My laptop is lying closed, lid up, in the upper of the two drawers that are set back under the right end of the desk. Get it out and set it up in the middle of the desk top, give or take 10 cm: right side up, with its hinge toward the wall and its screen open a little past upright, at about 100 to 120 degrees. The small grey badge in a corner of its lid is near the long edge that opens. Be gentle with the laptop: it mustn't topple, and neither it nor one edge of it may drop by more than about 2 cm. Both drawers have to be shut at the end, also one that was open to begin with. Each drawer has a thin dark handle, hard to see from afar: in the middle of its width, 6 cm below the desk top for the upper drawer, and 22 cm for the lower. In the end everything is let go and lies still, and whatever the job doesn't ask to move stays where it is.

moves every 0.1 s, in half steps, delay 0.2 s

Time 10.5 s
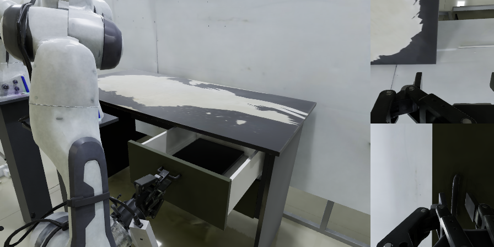C523 R491601391557471577517596524035e441514380 L348492607528587540418499557088e273448476

R494500489501496496500
R503498489497496497500
R507494493494496497500
R507492496494496500500
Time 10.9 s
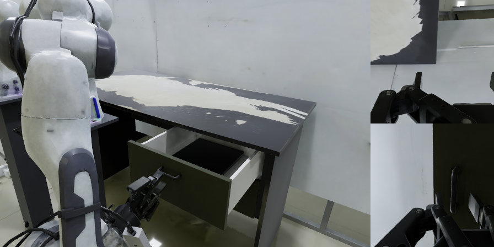C523 R488602390555466576519594529040e438519379 L348492607528587540418499557088e273448476

R504494499
R501496504
R486500486494500506500
R474504466489500509500
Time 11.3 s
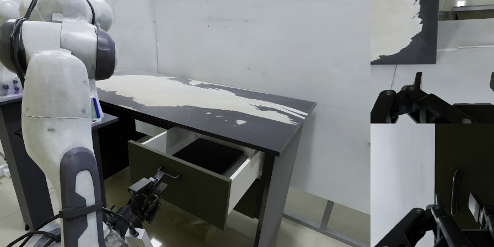C523 R489602389554466577519594527040e438519379 L348492607528587540418499557088e273448476

R464490459475500517500
R461472460464502526500
R471446478455502532500
R480424503451502533500
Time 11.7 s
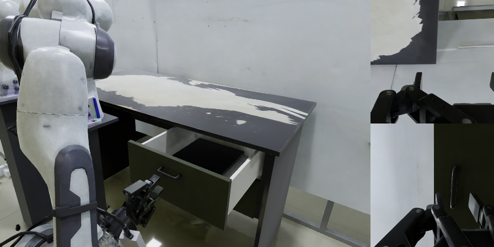C523 R485603385554473579515596523040e438516379 L348492607528587540418499557088e273448476

R489410528450502532500
R491406547448502530500
R491412561448504530500
R487418568448504530500
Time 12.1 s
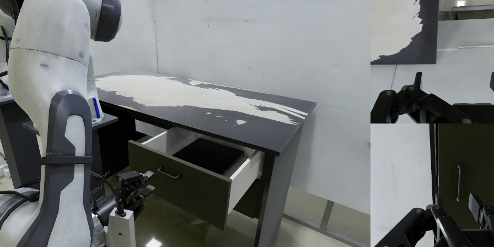C523 R483595380556500583499600502040e444493381 L348492607528587540418499557088e273448476

R486428578449504529500
R486434584449504529500
R489446598448504528505
R492454609449504529505
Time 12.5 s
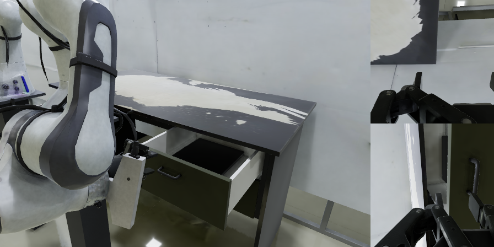C523 R483585386552529580482596477040e451464394 L348492607528587540418499557088e273448476

R491464589465506519505
R496470591469506517505
R497478589469508517500
R495486579472510517500
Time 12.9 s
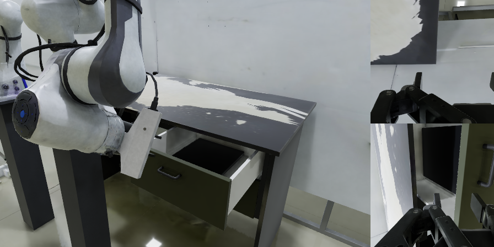C523 R483581398545553572471585456045e450443413 L348492607528587540418499557088e273448476

R503486589469510517500
R508484595466512517500
R511484586469512515500
R514498589469512515506
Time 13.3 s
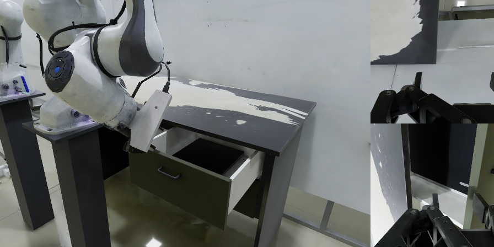C523 R483581409538568563463574443050e445433426 L348492607528587540418499557088e273448476

R517512586469512515506
R512524582471510516506
R511546572475508514500
R511560558478508514500
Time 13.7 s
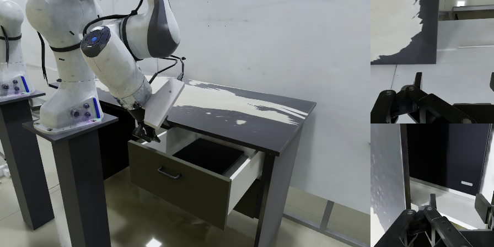C523 R487583421532580551456560433055e439427437 L348492607528587540418499557088e273448476

R509576545479508513500
R499568527483506512500
R497582520483502512500
R506590514483502512500
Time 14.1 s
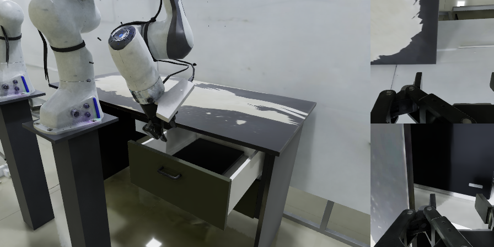C523 R491589432528587541451550428056e444428443 L348492607528587540418499557088e273448476

R513596513482502510500
R510586510483502512500
R501584504487502510500
R496576496490502507500
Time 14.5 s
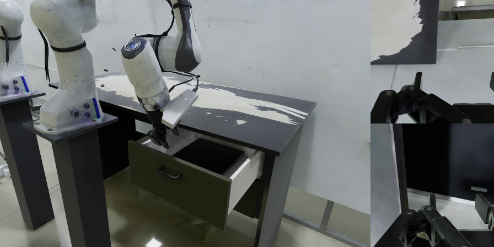C523 R493599436525590536449544426056e454433445 L348492607528587540418499557088e273448476

R494566489492502503500
R491558486492502503500
R493550487493502502500
R494542492493502502500
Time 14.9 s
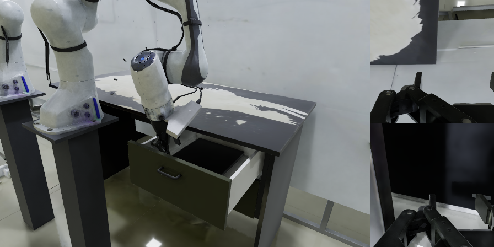C523 R493608438522592534448540424056e464440446 L348492607528587540418499557088e273448476

R493536493
R491534494
R491532494
R491532494
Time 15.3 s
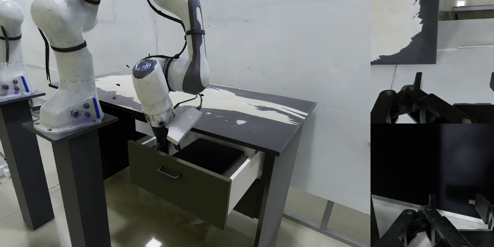C523 R494613437521592533448539424056e469444445 L348492607528587540418499557088e273448476

R491528494
R491522497
R491516497
R491512497
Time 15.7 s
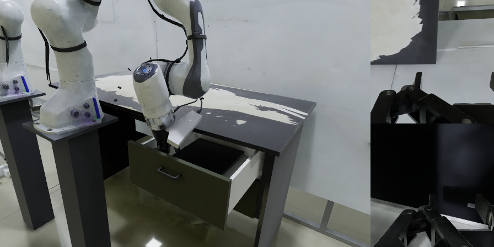C523 R494615437521592532448539424056e471447445 L348492607528587540418499557088e273448476

R490510496
R490510496
R490510496
R490508496
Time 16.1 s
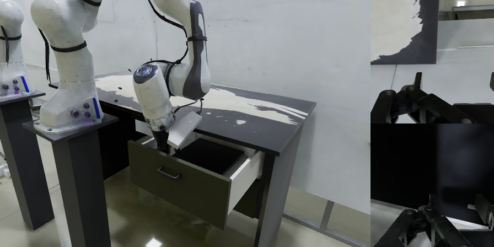C523 R494616437521592532448539424056e472447445 L348492607528587540418499557088e273448476

R494504494
R497502494
R501498493
R503498494
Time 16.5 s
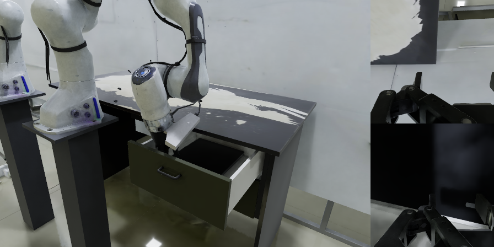C523 R493617437521593531447538424056e472448445 L348492607528587540418499557088e273448476

R503498497
hold
hold
hold
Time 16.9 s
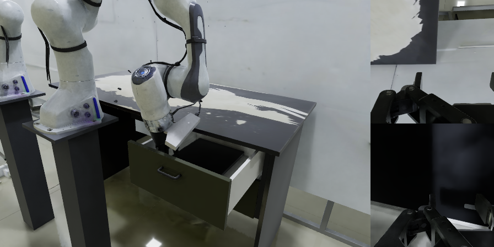C523 R493617437521593531447538424056e472448445 L348492607528587540418499557088e273448476

R493498499496500504512
R487498499490500507512
R479502496485502513525
R475506498479502516514
